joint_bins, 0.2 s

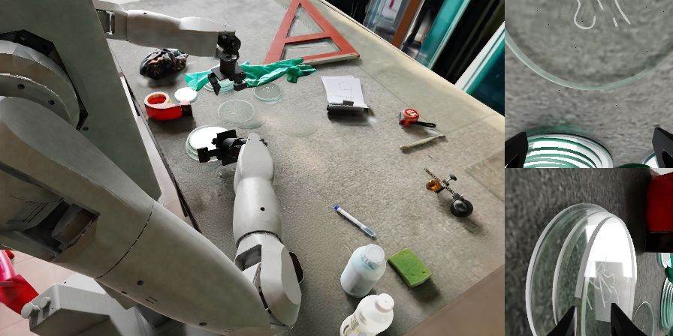R joints -34 -27 74 96 40 32 34, 363 185 50, -22 80 -56, 12 60 79, 24. L joints 29 60 -47 -91 -31 29 82, 525 445 62, -3 17 -99, -99 -11 2, 89. Camera 118 -528 804, 31 57 -76, 88 -47 0

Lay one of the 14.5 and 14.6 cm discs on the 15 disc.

127 120 127 139 124 127 129 70 128 128 127 128 129 128 127 255
